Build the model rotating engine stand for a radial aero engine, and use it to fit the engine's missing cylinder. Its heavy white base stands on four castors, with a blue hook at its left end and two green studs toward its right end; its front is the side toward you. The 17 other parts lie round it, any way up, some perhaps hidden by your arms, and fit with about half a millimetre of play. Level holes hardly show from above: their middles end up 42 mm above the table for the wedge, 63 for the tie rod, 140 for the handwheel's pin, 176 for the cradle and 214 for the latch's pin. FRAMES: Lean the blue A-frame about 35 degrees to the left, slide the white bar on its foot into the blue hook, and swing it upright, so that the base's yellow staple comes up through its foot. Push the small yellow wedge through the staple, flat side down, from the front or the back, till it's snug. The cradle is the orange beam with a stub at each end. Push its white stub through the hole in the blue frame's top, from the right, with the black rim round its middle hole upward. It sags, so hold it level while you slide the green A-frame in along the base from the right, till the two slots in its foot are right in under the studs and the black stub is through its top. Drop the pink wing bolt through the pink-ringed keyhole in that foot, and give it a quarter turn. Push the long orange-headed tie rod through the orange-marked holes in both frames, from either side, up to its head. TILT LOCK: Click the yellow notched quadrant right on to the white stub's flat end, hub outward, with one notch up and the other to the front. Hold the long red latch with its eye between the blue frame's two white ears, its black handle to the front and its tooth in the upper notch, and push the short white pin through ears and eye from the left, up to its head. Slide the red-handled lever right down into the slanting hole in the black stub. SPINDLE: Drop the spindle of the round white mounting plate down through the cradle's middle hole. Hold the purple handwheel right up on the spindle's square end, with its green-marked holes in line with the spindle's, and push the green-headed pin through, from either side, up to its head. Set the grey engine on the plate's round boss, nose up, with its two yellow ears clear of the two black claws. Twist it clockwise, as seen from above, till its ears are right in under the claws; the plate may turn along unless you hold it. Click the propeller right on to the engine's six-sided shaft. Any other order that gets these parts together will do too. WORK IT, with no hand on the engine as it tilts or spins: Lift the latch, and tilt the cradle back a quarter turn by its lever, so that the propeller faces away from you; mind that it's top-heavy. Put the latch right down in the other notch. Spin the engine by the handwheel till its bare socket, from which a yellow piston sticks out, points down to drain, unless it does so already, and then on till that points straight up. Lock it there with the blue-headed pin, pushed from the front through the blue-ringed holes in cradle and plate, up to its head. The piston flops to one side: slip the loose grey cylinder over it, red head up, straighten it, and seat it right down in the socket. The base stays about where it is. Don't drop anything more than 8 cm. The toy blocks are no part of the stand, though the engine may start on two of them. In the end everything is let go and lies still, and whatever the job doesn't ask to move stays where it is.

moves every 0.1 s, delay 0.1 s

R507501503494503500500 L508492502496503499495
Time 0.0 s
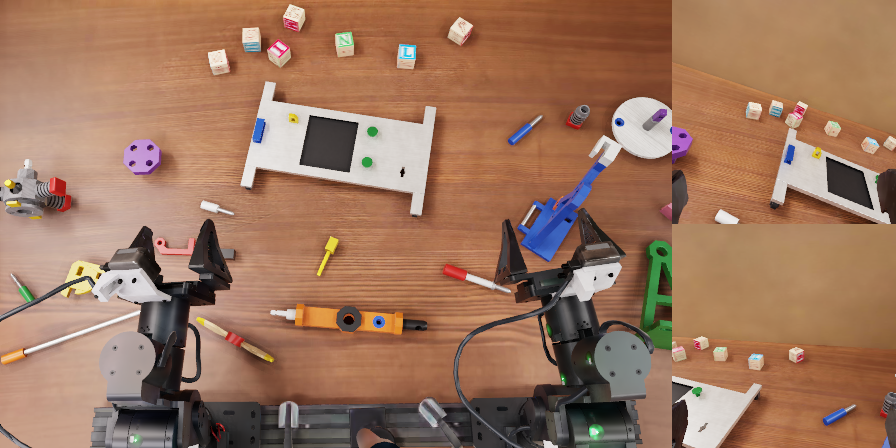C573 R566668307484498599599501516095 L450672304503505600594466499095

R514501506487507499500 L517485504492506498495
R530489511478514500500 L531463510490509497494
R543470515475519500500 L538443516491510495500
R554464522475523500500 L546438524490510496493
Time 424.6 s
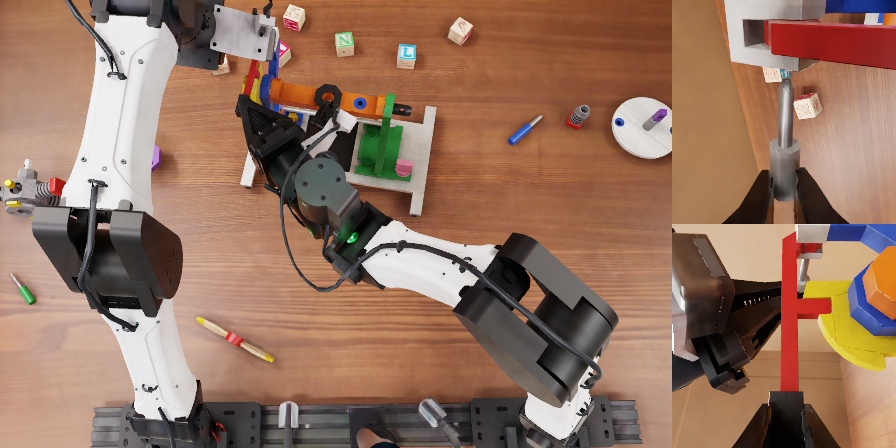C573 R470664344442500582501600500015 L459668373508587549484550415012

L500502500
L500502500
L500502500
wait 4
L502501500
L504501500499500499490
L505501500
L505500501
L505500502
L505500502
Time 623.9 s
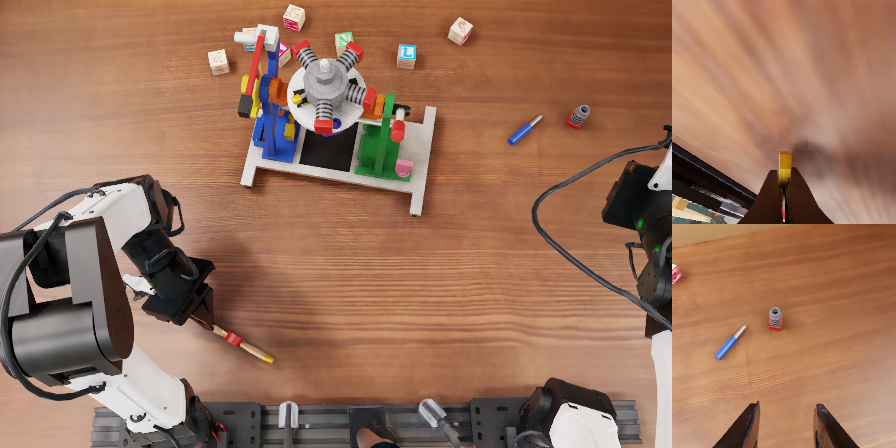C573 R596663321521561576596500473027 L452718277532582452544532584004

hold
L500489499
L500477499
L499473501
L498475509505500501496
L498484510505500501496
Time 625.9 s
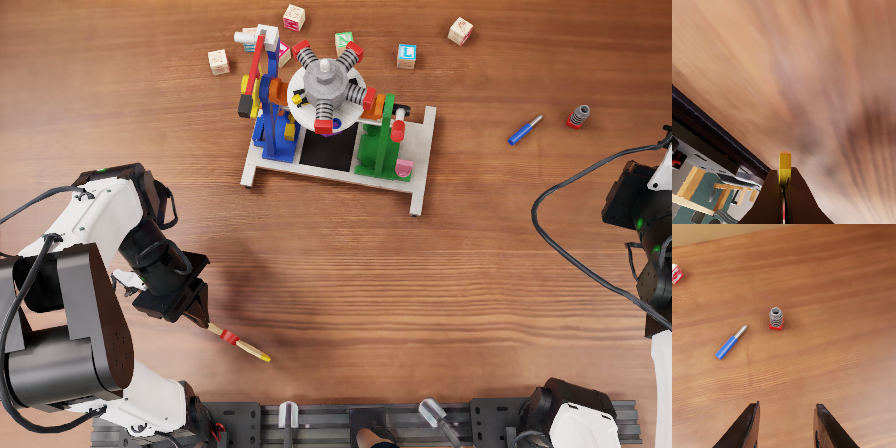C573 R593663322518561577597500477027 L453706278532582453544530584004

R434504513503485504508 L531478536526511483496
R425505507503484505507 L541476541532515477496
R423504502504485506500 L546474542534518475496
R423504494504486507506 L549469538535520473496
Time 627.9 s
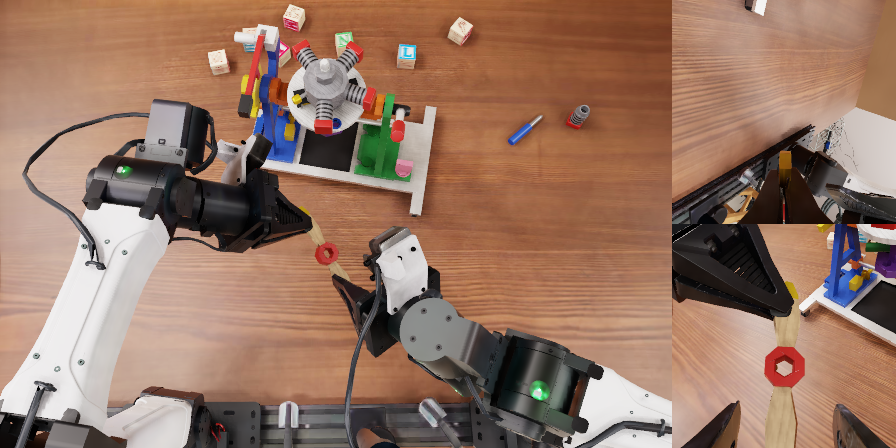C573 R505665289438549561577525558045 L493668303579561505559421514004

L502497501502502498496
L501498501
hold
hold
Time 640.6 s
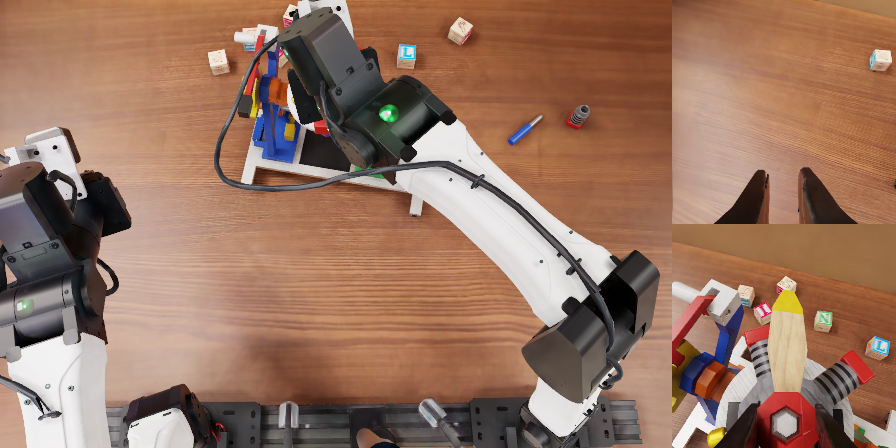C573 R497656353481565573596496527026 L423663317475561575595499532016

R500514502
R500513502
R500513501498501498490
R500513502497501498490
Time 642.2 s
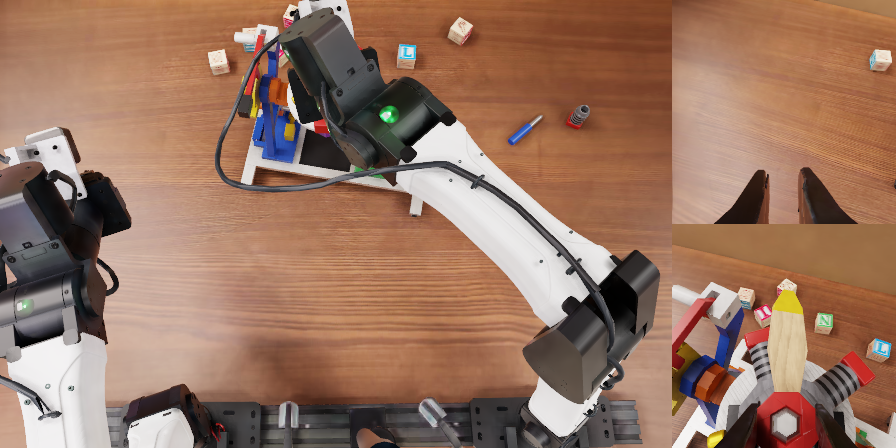C573 R497656354481565574596497527026 L423663317475561575595499532016

R500510500
R500510500
R500510500
R500510500
R500510500
R500510500
R500510500
R500510500
R500506500
R500501499497500499490
R500498500497500499490
R500495500
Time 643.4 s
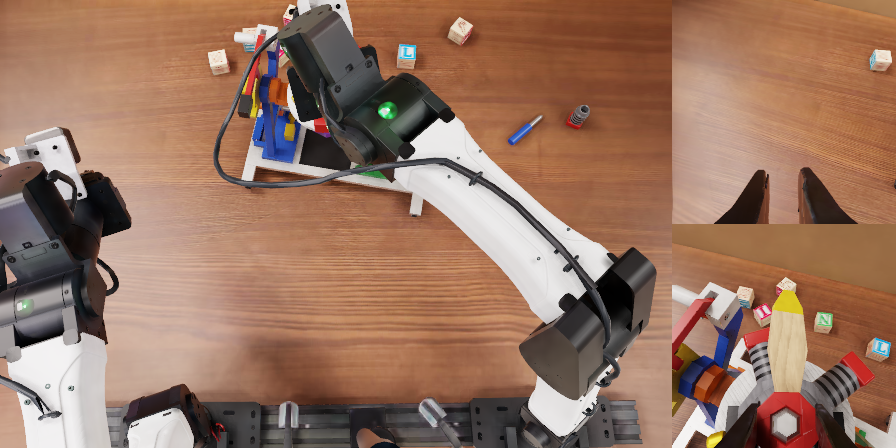C573 R497656354482566573596497527026 L423663317475561575595499532016

R500496500
R499498501501500500490
R501499500
R504502499500500498490
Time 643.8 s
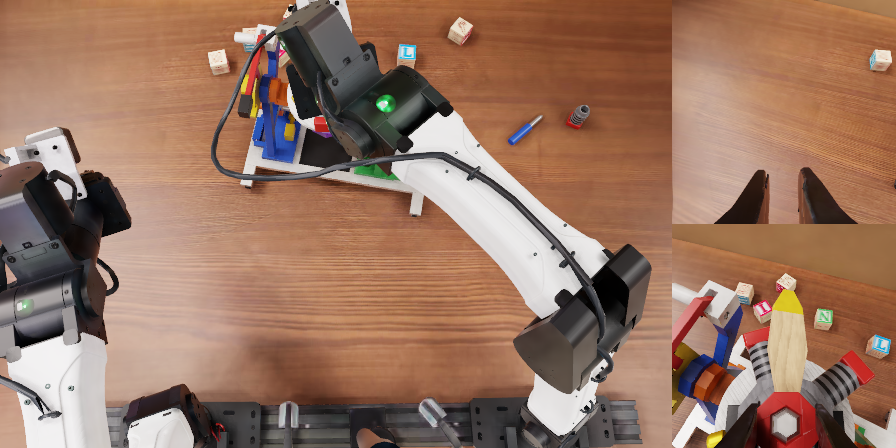C573 R496656354482567572596497527026 L423663317475561575595499532016

R501503497499500499490
R498503495498499500490
R498504497499499501490
R498505500501500501490
R500507500
R503508500501500498490
R502508497499500498490
R500507495498499499490
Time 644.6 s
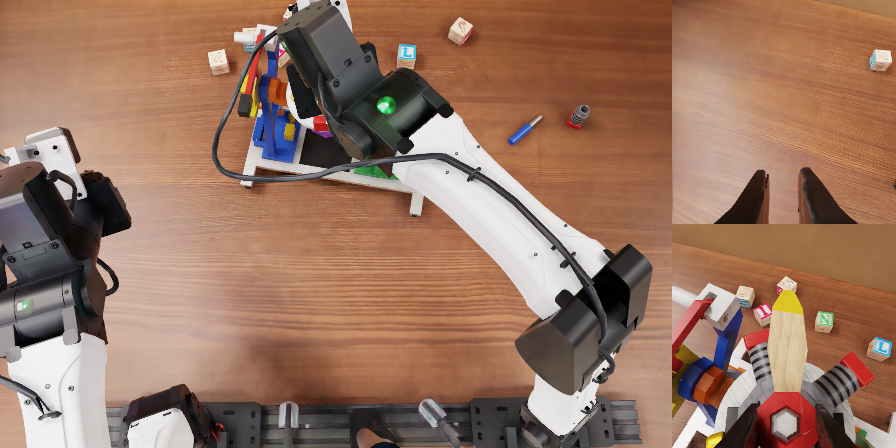C573 R496656355482566573596497527026 L423663317475561575595499532016

R499507495
R500507496
R500507496
R500507496
R500507496
R500507496
R500507496
R500507496
R500507496
R500507496
R500507496
R500507496
R500507496
R500504497497500499490
R501500498496499499490
R500497500496499499490
R499495500
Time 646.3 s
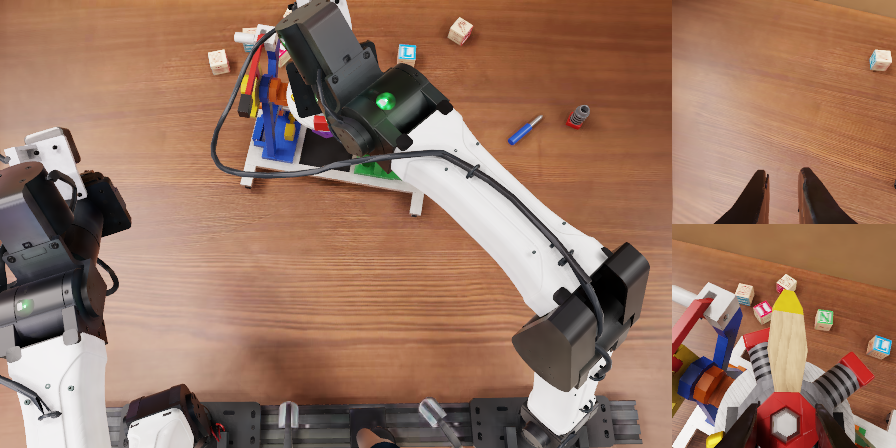C573 R496656355482568571596497527026 L423663317475561575595499532016

R498497500499499501490
R498498500501500502490
R500499500502500500490
R502500500502500498490
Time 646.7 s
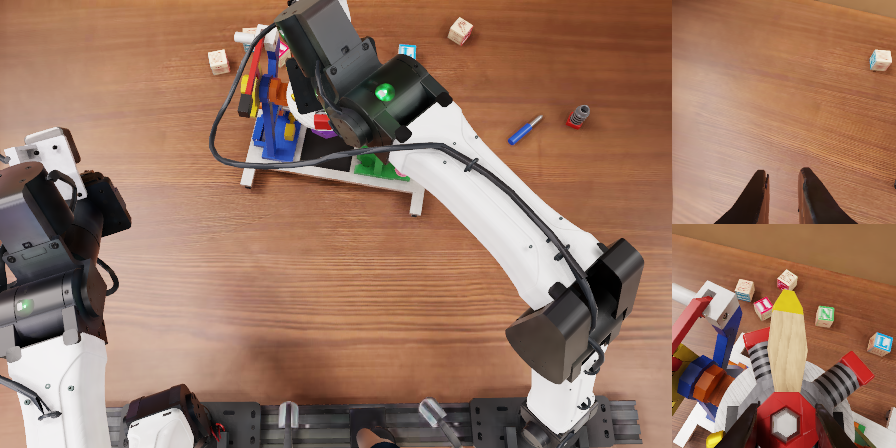C573 R496656355482569570596497528026 L423663317475561575595499532016

R503501498501500497490
R503501496499500497490
R501502495498499498490
R499502494498499499490
R497503495498499501490
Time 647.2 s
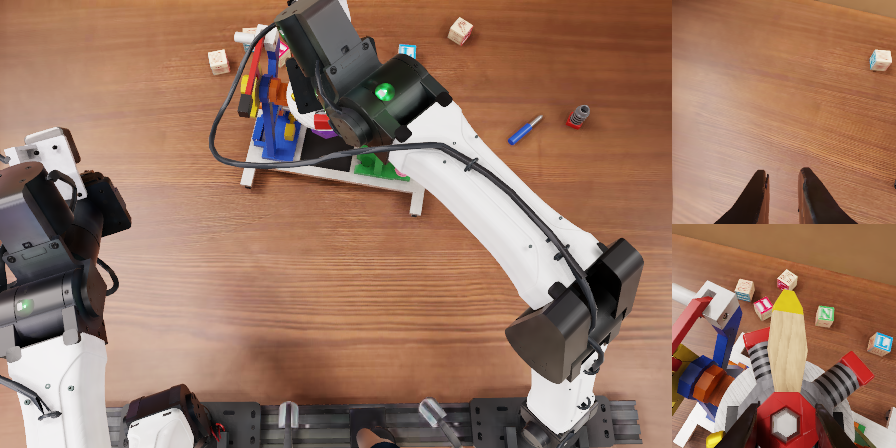C573 R496656355482569570596497528026 L423663317475561575595499532016

R496504497499499502490
R498504499500500502490
R499506500501500501490
R500507500502500499490
R502507500
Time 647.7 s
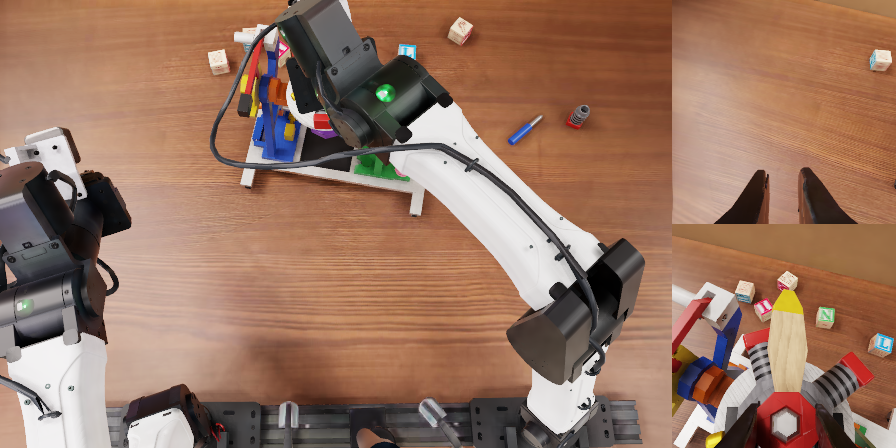C573 R496656356481568570596498527026 L423663317475561575595499532016

R502507498500500497490
R502507497499499497490
R500507496
R499507495498499498490
R499507495
R498506496
R498506496
R499506496
R499506496
R499506496
R499506496
R499506496
R499506496
R499506496
R499506496
R499506496
R499506496
R499503498497499499490
R500500499496499499490
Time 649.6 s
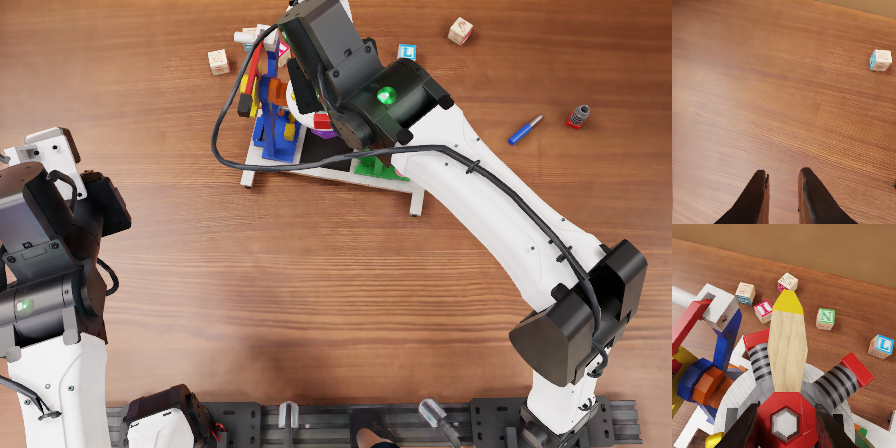C573 R496656356482568570596498527026 L423663317475561575595499532016

R500497500496499500490
R499495499497499500490
R498496499499499502490
R496497500501499503490
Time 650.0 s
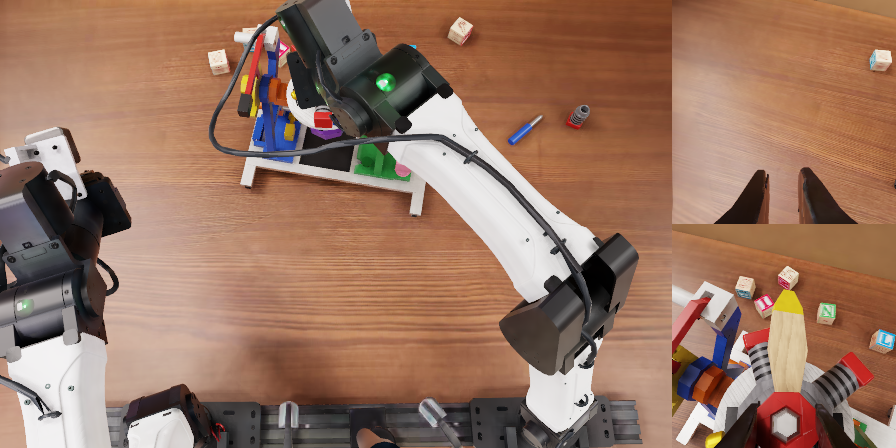C573 R496656356482571568596499527026 L423663317475561575595499532016

R498498500502499501490
R500500500503499499490
R501500499502499498490
R502500497502499496490
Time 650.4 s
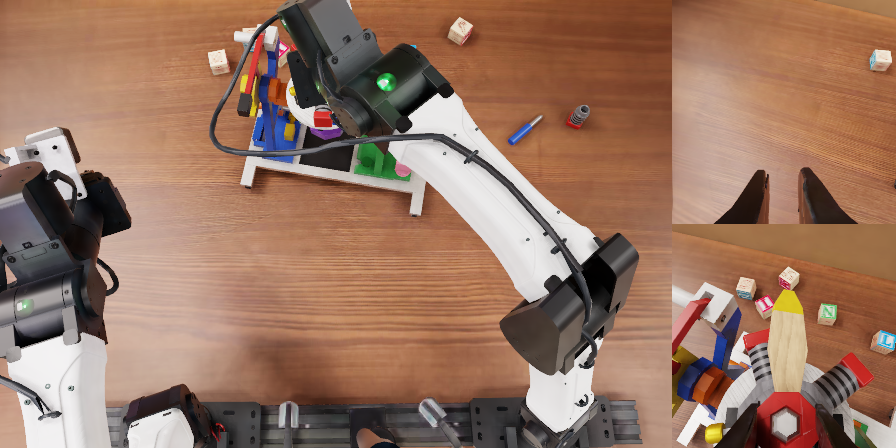C573 R496656357481571568596499528026 L423663317475561575595499532016

R501501496500499496490
R501501494499498496490
R500501494498499497490
R499501493497499498490
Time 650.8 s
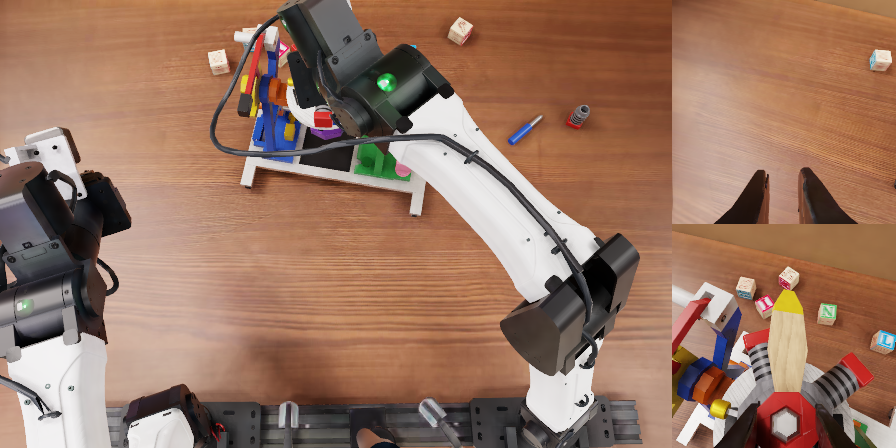C573 R497656356481571568596499528026 L423663317475561575595499532016

R498502494497499499490
R497503495498499501490
R497503496
R496504497500499502490
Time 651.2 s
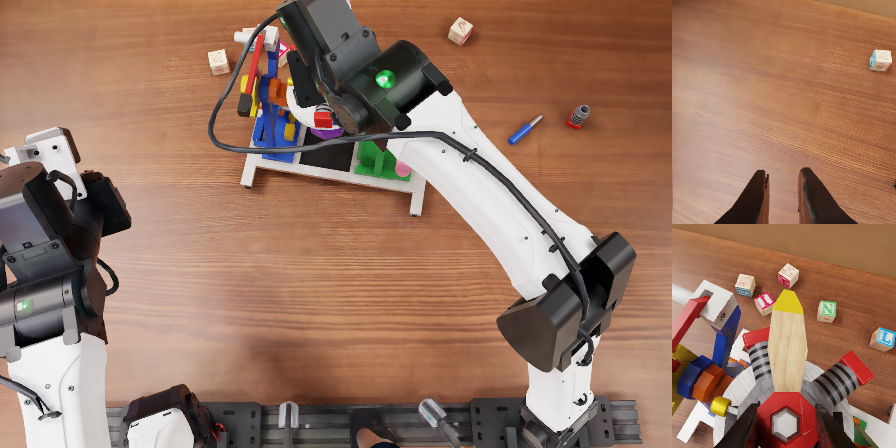C573 R497656356482572567596499527026 L423663317475561575595499532016

R497504498501499502490
R498506499502499501490
R499506499502499500490
R500507500502499498490
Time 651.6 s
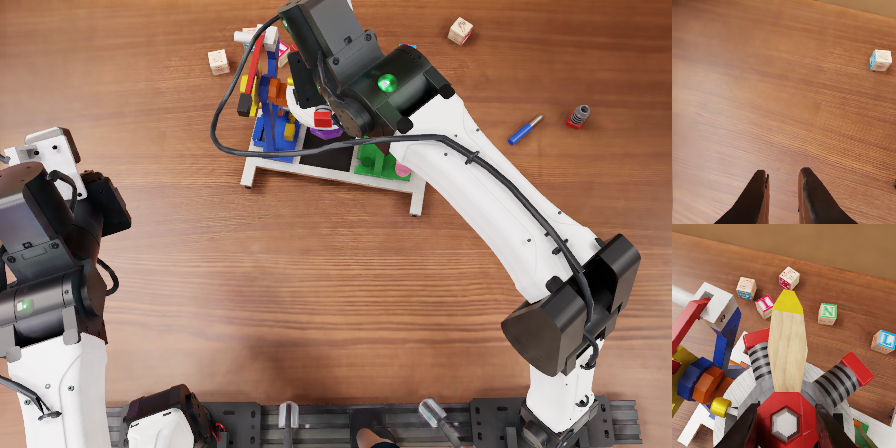C573 R497656356481570568596500527026 L423663317475561575595499532016

R501507499501499496490
R502507498501499495490
R500507497500499496490
R499507496499499497490
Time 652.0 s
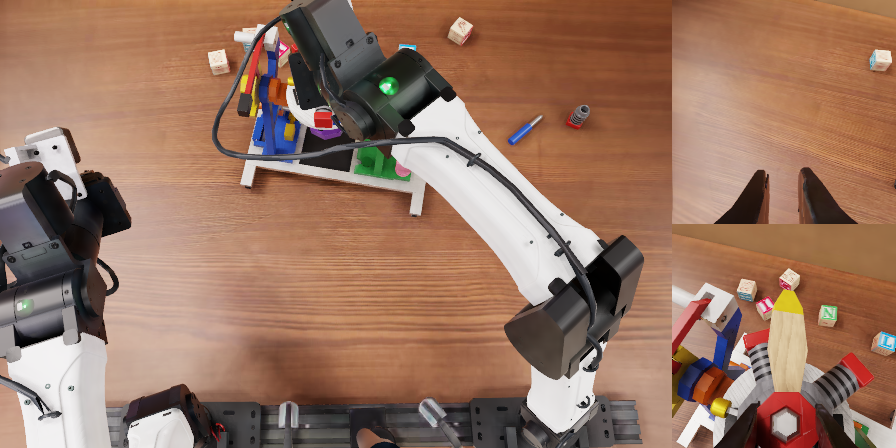C573 R497656356480570568596500528026 L423663317475561575595499532016

R499507496498499497490
R498507495498499498490
R497506496
R498506496
R498506496
R498506496
R498506496
R498506497
R498506497
R498506497
R498506496
R498506496
R498506497
R498506496
R498506496
R499503499499500500490
R500499501501500501490
R500500501501500501514
R501501500500500500511
R500499500500500500507
R500486499503500502500
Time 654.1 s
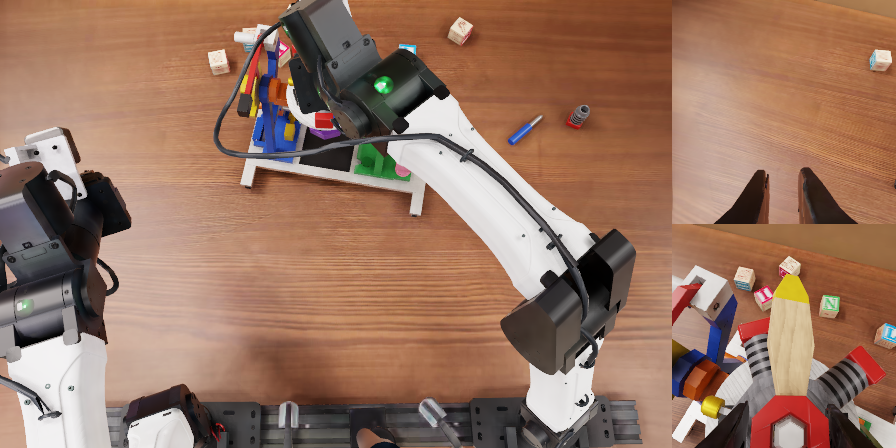C573 R496661356481573566596499528037 L423663317475561575595499532016

R500483499504500502500
R500483499504501502500
R501478499503501502500
R501473500503501502500
R500469502503501503500
